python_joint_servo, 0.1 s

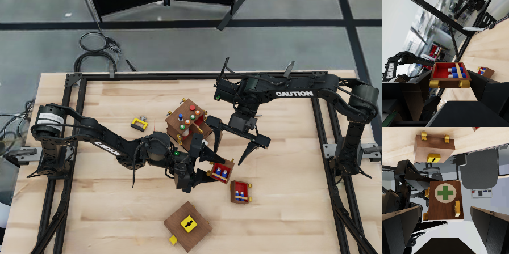R joints -24 108 73 -51 -73 -81, -14 -78 182, -87 40 -30, -44 -90 7, 70. L joints -2 111 45 62 11 63, -50 -49 174, -22 -97 -6, -45 16 -88, 66. Camera -309 19 1022, 42 1 -91, -1 -100 -1
right.servo_j([-0.421, 1.881, 1.274, -0.890, -1.269, -1.413])
right.gripper.move(0.070)
left.servo_j([-0.030, 1.932, 0.793, 1.081, 0.189, 1.096])
left.gripper.move(0.066)

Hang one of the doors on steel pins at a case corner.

right.servo_j([-0.406, 1.869, 1.249, -0.821, -1.267, -1.362])
right.gripper.move(0.071)
left.gripper.move(0.026)
